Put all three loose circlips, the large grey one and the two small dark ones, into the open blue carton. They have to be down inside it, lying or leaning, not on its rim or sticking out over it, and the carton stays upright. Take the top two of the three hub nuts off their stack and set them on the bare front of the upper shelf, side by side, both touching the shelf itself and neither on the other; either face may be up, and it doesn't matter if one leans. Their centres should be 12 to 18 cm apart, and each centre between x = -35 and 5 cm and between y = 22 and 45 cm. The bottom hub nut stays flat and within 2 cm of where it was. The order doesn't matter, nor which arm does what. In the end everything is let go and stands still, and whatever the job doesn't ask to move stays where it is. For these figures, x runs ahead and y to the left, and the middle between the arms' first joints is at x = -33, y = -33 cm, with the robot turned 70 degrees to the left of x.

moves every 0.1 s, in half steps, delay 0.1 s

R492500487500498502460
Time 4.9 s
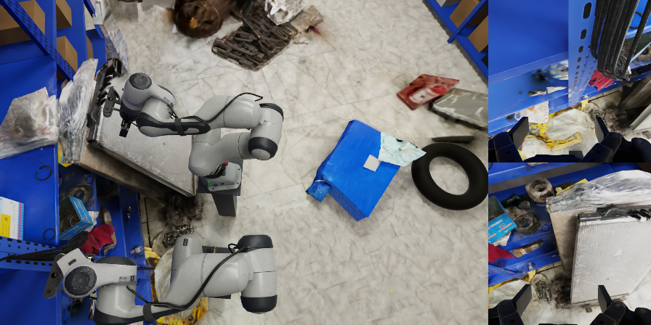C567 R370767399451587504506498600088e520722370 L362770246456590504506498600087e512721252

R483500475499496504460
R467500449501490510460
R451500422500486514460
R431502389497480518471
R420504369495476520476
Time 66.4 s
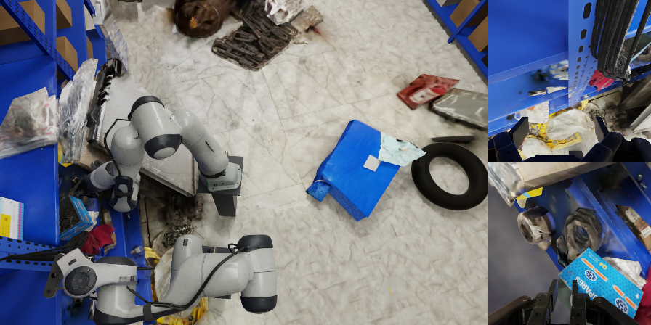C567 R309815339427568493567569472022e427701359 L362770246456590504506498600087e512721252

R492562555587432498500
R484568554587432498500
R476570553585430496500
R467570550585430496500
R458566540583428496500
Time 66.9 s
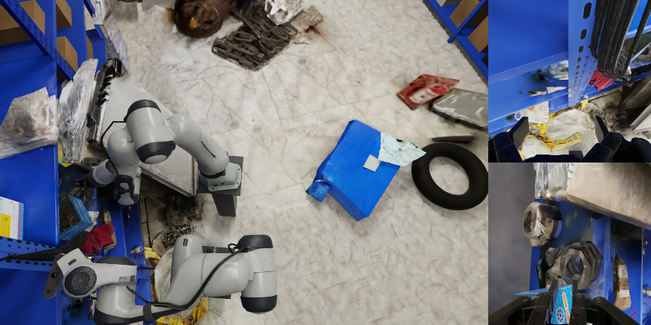C567 R306826349430572499566565538022e420705356 L362770246456590504506498600087e512721252

R454566536581426496500
R452562527580424493500
R450560525580422493500
R450556523578424491500
R450554521574424492500
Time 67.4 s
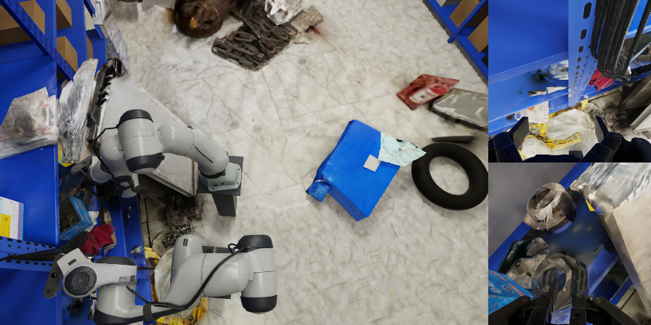C567 R299837354433574502536530588022e412713351 L362770246456590504506498600087e512721252

R459544516562436493500
R466536513549448495500
R478524511533466497500
R487514506518480499500
R495508505510490499500
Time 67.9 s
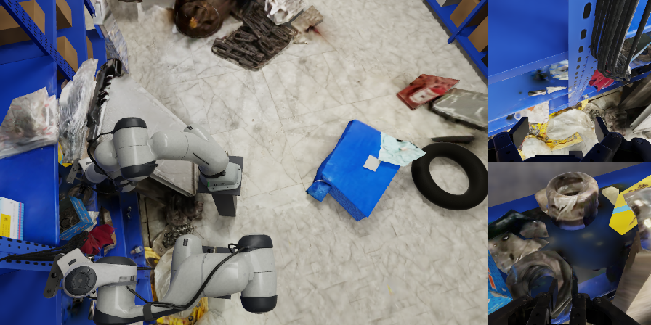C567 R293843356435575504509502600022e406718349 L362770246456590504506498600087e512721252

R499504504506494499500
R499502506504494499500
R501502506504496499500
R499500504
R502500502
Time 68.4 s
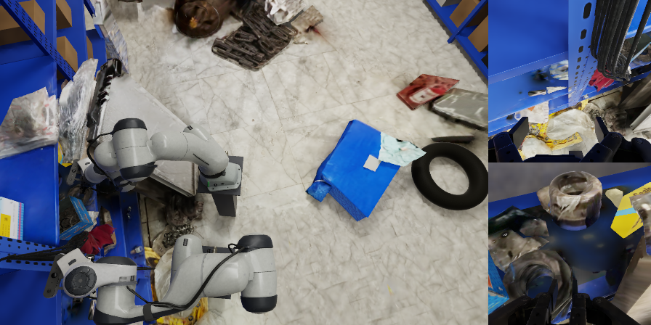C567 R293844357435576505506499600022e405719348 L362770246456590504506498600087e512721252

hold
hold
hold
R487508494498500500522
R473514492498500500522
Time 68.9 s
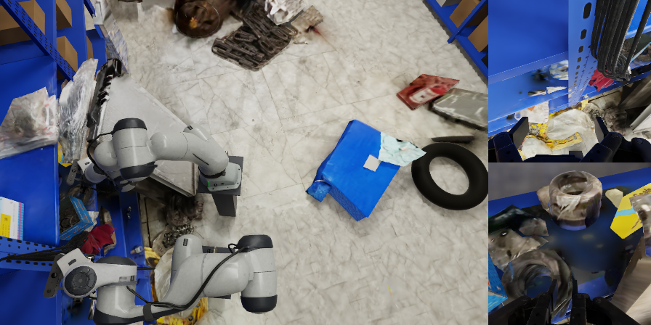C567 R293844357435576505506499600023e405719348 L362770246456590504506498600087e512721252

R471514490498500500521
R469518490500500500507
R471520490
R477518489
R485522490
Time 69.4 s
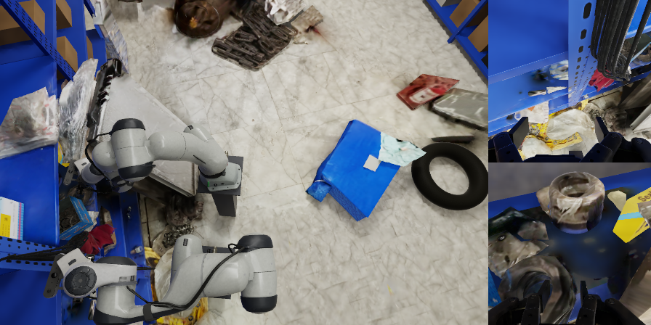C567 R288845356435576505506498600044e403721349 L362770246456590504506498600087e512721252

R491524493
R495528495
R495522495
R495522493
R495520493495502503500
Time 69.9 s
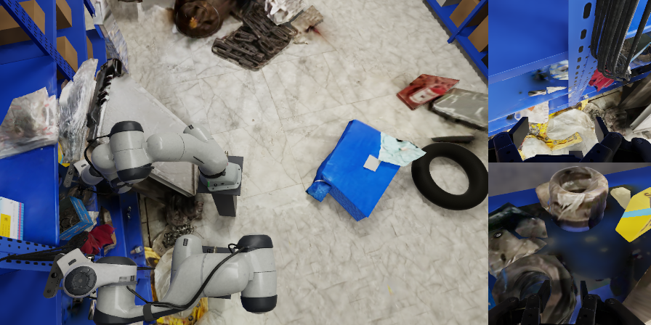C567 R287848356436576506505497600044e401724348 L362770246456590504506498600087e512721252

R495518491495502503500
R495516491493502503500
R495512491493502503500
R495508491493502503500
R495506491493502503500
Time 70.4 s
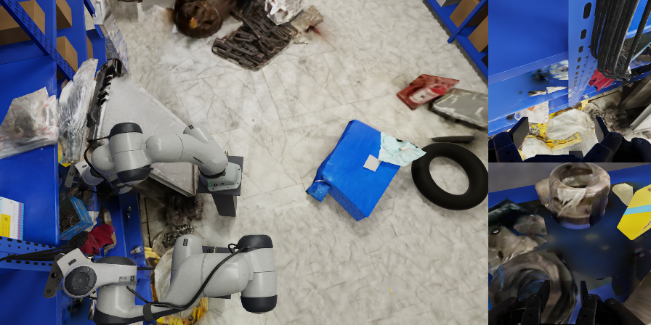C567 R287850356436577506505497600044e400725348 L362770246456590504506498600087e512721252

R495504491493502503500
R495504491493502503500
R497506493
R499506496
R498504498
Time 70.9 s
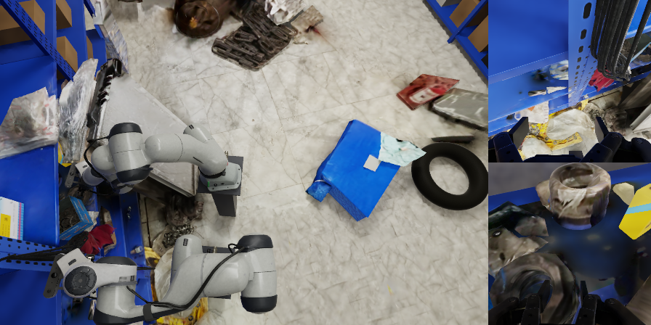C567 R287851355435576504506500600044e400726348 L362770246456590504506498600087e512721252

hold
hold
hold
hold
hold
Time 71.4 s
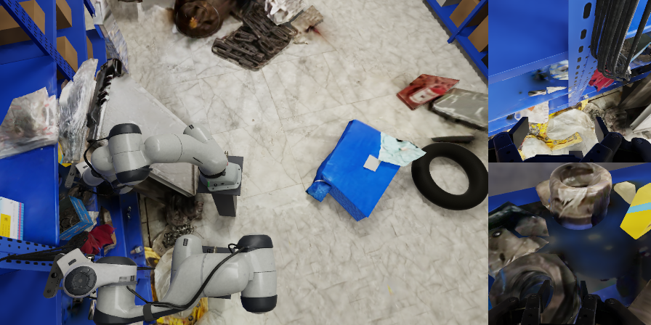C567 R287851355435576504506500600044e399726347 L362770246456590504506498600087e512721252

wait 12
R502498500500500500460
R502496500500500500460
R502496500500500500460
R502496502500502500474
R502496502500502500473
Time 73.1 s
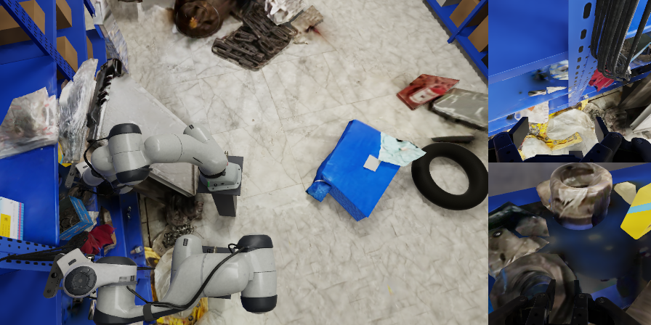C567 R287851355435576504506500600027e399726348 L362770246456590504506498600087e512721252

R502496502500502500473
R502492502
R502488502
R502486502
R502482502
R502482500
R502482500
R502482500
R502482500
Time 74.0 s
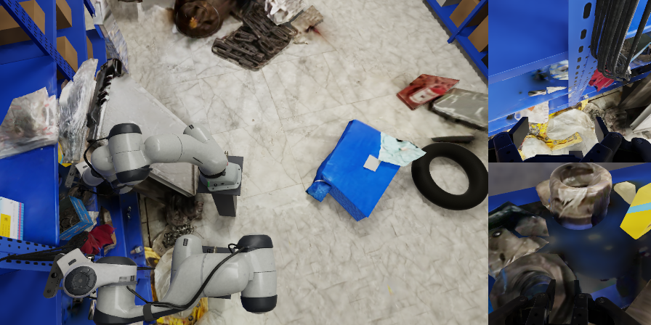C567 R287851355435576504506500600027e399726348 L362770246456590504506498600087e512721252

R502482500
R500482500
R500482500
R496484497
R494486497
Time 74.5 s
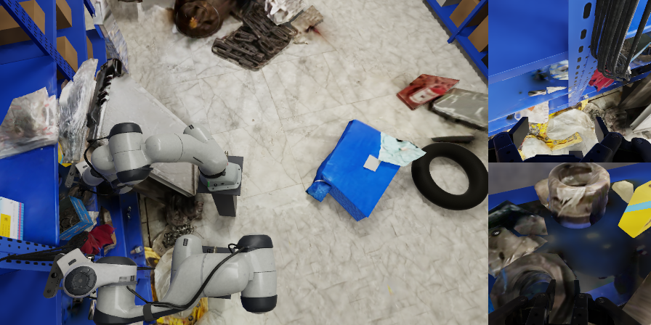C567 R288850356436576505507499600027e400725348 L362770246456590504506498600087e512721252

R492488497
R494492497
R496496499
hold
hold
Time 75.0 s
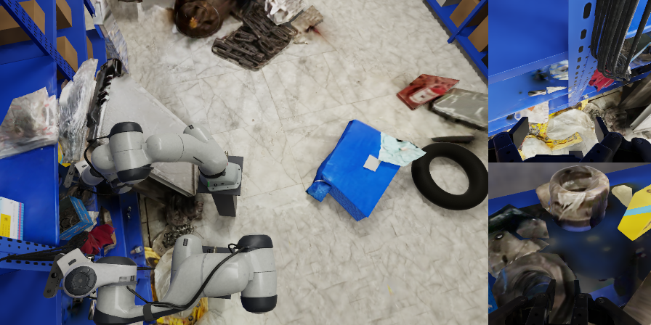C567 R287849355435576504507500600027e401724348 L362770246456590504506498600087e512721252

hold
R507502507
R516502514
R525502522
R533502525
R537500525
R539496524
R539494524
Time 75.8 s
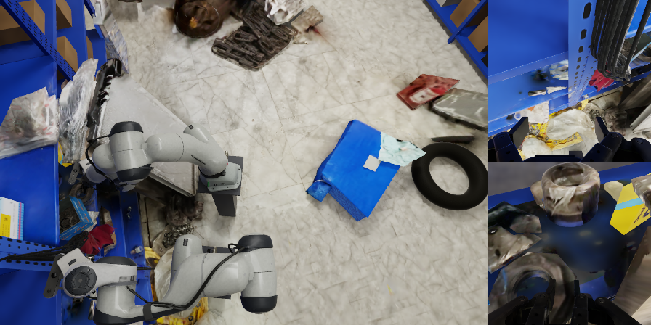C567 R292850360435576505508500600027e401724348 L362770246456590504506498600087e512721252

R539494524
R539490524
R537486523
R535476521502494498490
R534468519500494498490e523458538
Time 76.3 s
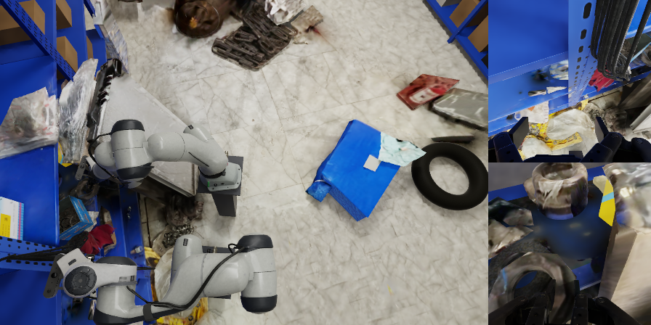C567 R298849365435576505509501600027e403721350 L362770246456590504506498600087e512721252

R538456520498494500490e531448549
R543446522498494500490
R557426524494492499490
R572408522492490501490
R583378514489486505490
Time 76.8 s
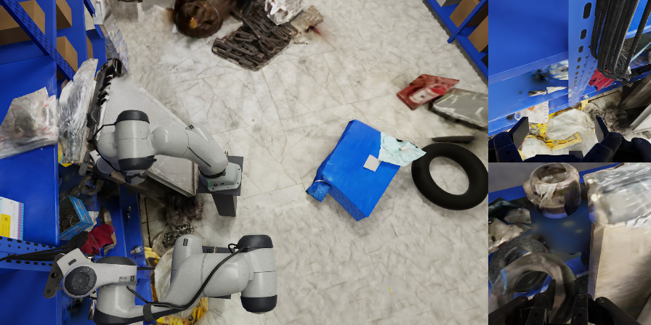C567 R306842369435576503507502600027e410712357 L362770246456590504506498600087e512721252

R592352505488482510490
R591332485489476519490
R588320464488470525490
R579316445492466529490
R570314433493464533490
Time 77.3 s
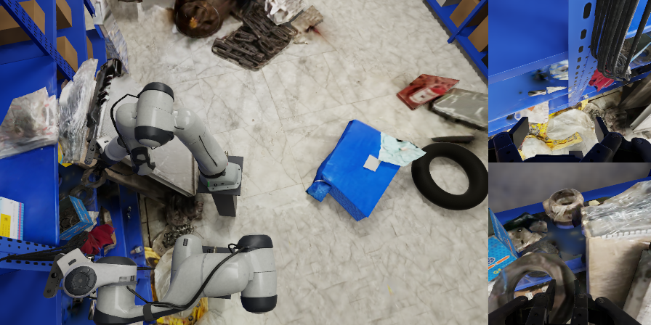C567 R320817368429570491494507600027e433698375 L362770246456590504506498600087e512721252

R556312431495468534490
R548310430497470532490e696496599
R532306430502474529490e691510576
R521300436504478527490
R499306439507482521490
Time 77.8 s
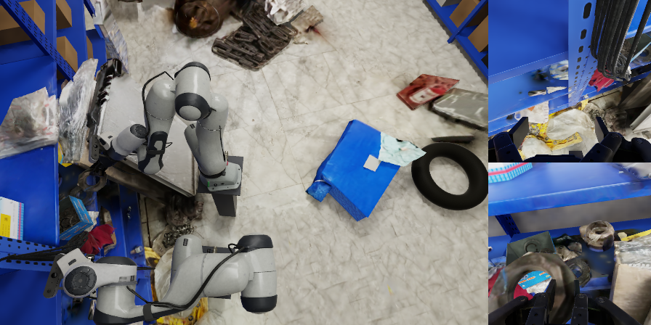C567 R330789353422558474474508596027e461695393 L362770246456590504506498600087e512721252

R483314437506486513490
R455334433510490503490
R432348428511492495490
R405372418514494488490
R385392403513494480490
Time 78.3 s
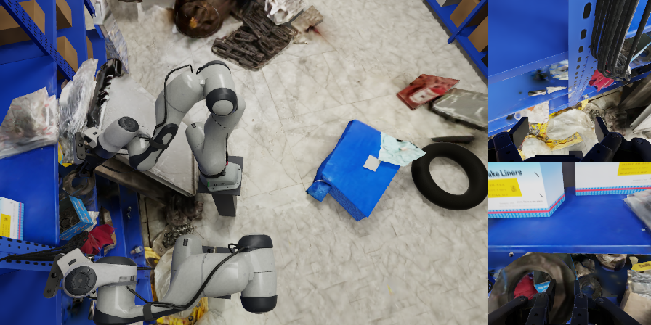C567 R328766342425560471466503594027e475697397 L362770246456590504506498600087e512721252

R371426397513494478490
R360454391516494476490
R355494398515494480490
R356522409517492482490
R367538426514494490490
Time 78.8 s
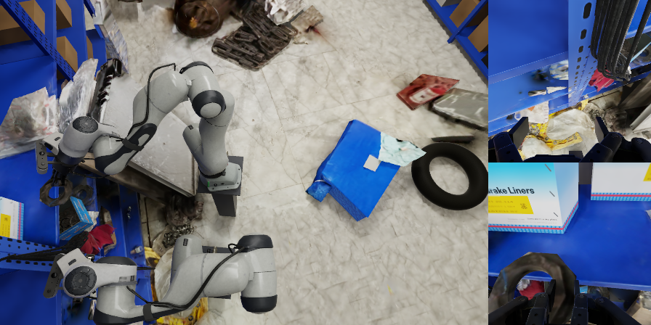C567 R313760328437573472462503592027e462694391 L362770246456590504506498600087e512721252

R382542439511496493490
R406534452506498499490
R423526461
R442514467
R453510473501498506490
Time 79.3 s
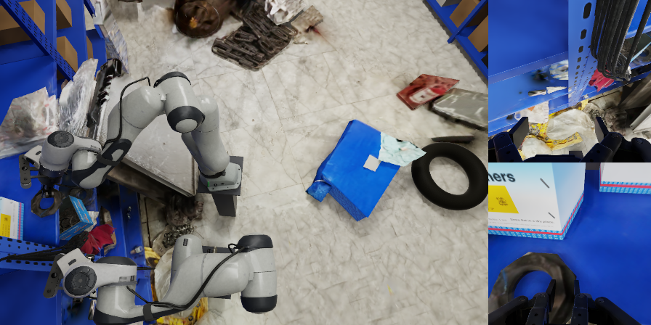C567 R302771323441577475461501592027e447693380 L362770246456590504506498600087e512721252

R461498474501498506490
R467494477
R469494477
R469494477
R469494477
R469494477
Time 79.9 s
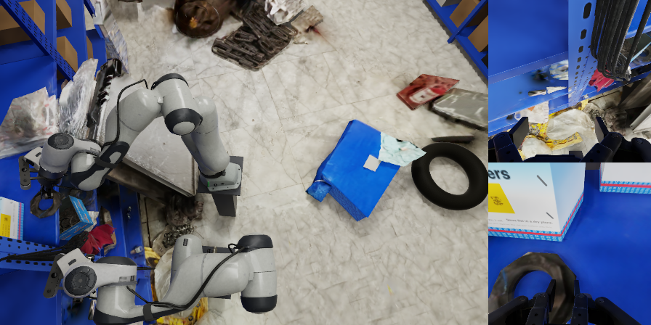C567 R301771322441576475461500592027e445694377 L362770246456590504506498600087e512721252

R471496480
R474496482
R481496489
R491498495
R500498500
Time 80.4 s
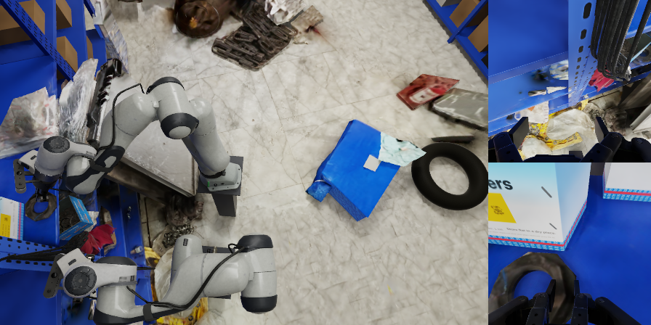C567 R296771319439575475460499592027e442694375 L362770246456590504506498600087e512721252

R506498503
R509498505
R509498505
R504500503498498498518
R500500500498498498518
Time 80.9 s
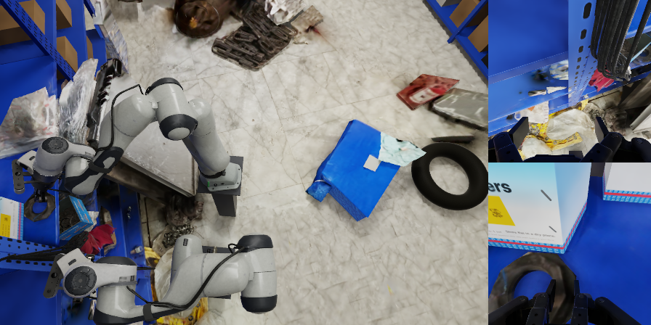C567 R296771319439575475460499592027e441695374 L362770246456590504506498600087e512721252

R500500500498500498518
R502504500500500498510
R510508501
R514508504503500494500
R516498504503500492500
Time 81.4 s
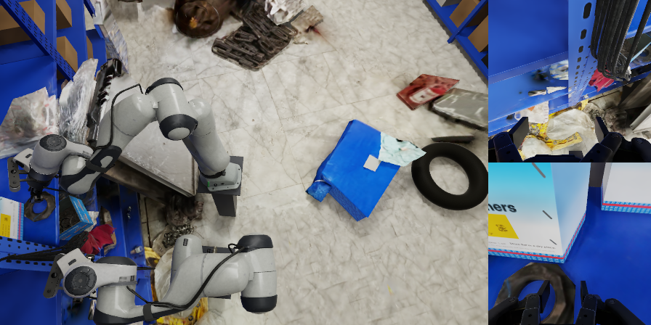C567 R293766318437573473460500592045e441694374 L362770246456590504506498600087e512721252

R518492505503500492500
R521500507505500491500
R523512509505500491500
R522526513505500491500
R520534513507502491500
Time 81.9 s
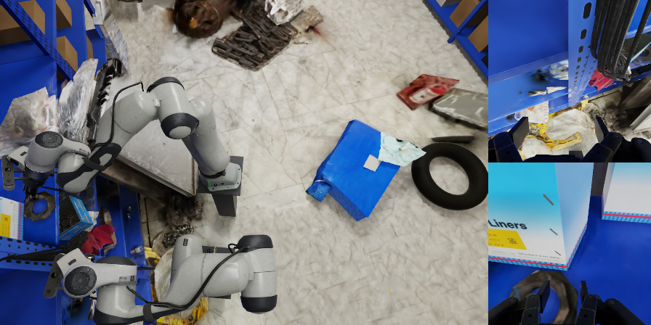C567 R293760317437572472460501591045e442694375 L362770246456590504506498600087e512721252

R520536513507502491500
R520536513507502491500
R516532512505502493500
R513524510505500495500
R509514505
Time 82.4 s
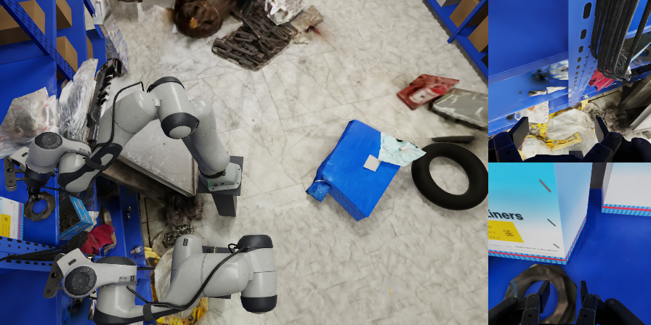C567 R295764319439575474460500592045e442694375 L362770246456590504506498600087e512721252

R506504503
R504496501
R502494500
R502496500
hold
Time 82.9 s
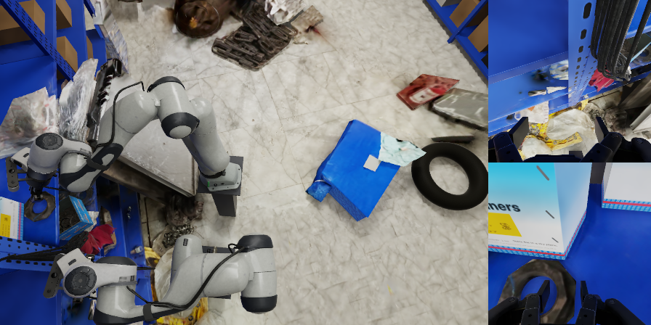C567 R296764319440576474460499592045e443694376 L362770246456590504506498600087e512721252

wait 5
R507492511498502502500
R513486522495504503500
R530474545489508507500
R543462565484510512500
R561460583482512516500
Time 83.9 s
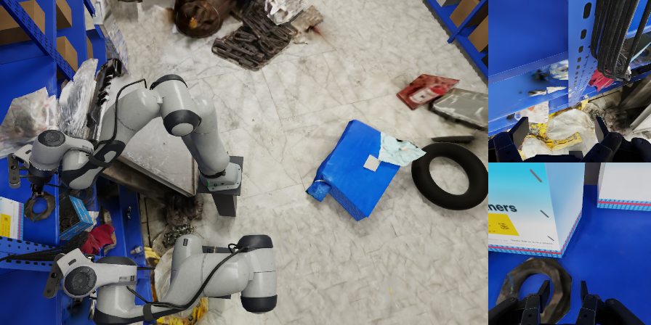C567 R297762324438574474463501593045e447694380 L362770246456590504506498600087e512721252

R575464596481514518500
R583484595484514516500
R585502587486514514500
R578530574490512513500
R569552566494512511500
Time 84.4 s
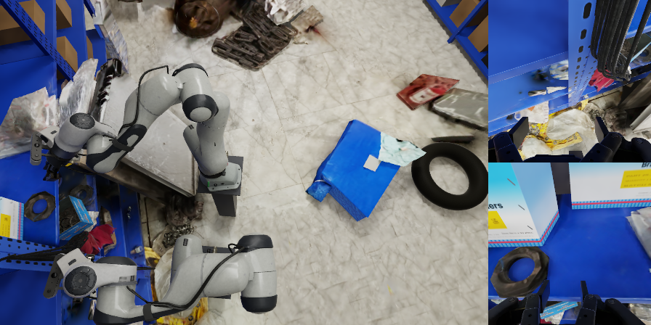C567 R310760341429566474471506595045e461694390 L362770246456590504506498600087e512721252

R555582556499512510500
R541602552501512508500
R522626546505512505500
R502644541506514501500
R475658535508514499500
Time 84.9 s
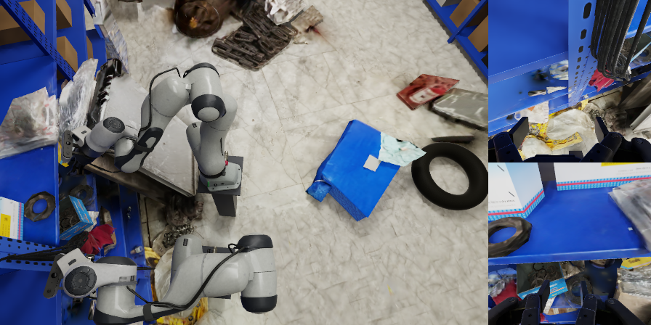C567 R320778351425563479476503597045e463694389 L362770246456590504506498600087e512721252

R451670529508514497500
R434678525509514493500
R422682523509514491500
R410678523508516489500
R400672522508518489500
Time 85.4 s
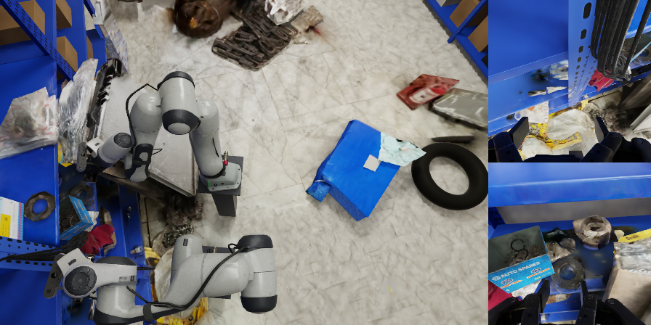C567 R317808354428568487481499598045e441696377 L362770246456590504506498600087e512721252

R390664521503520490500
R384658518503520492500
R387642514501520494500
R391628513501518494500
R401606512499516496500
